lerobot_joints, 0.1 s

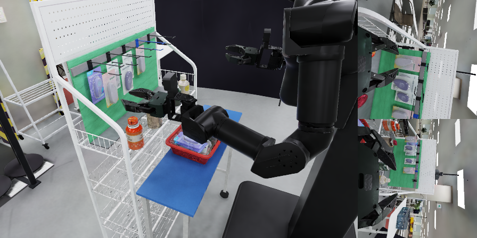R joints 57 -1 -7 -141 -3 -10 11, 340 -233 278, 99 15 7, 14 -99 9, 89. L joints 12 20 -11 -111 24 2 19, 560 241 211, 100 3 1, 3 -99 13, 51. Camera 50 872 618, 36 -76 -54, -91 -42 0
{"right_j1.pos": 57.3, "right_j2.pos": -1.1, "right_j3.pos": -7.1, "right_j4.pos": -141.4, "right_j5.pos": -3.1, "right_j6.pos": -10.3, "right_j7.pos": 11.1, "right_grip.pos": 100, "left_j1.pos": 11.9, "left_j2.pos": 20.2, "left_j3.pos": -11.2, "left_j4.pos": -111.0, "left_j5.pos": 23.6, "left_j6.pos": 1.7, "left_j7.pos": 19.0, "left_grip.pos": 57}

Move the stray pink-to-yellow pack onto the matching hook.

{"right_j1.pos": 57.3, "right_j2.pos": -1.1, "right_j3.pos": -7.1, "right_j4.pos": -141.4, "right_j5.pos": -3.1, "right_j6.pos": -10.3, "right_j7.pos": 11.1, "right_grip.pos": 100, "left_j1.pos": 8.5, "left_j2.pos": 19.4, "left_j3.pos": -11.6, "left_j4.pos": -107.5, "left_j5.pos": 23.4, "left_j6.pos": 1.2, "left_j7.pos": 18.1, "left_grip.pos": 57}
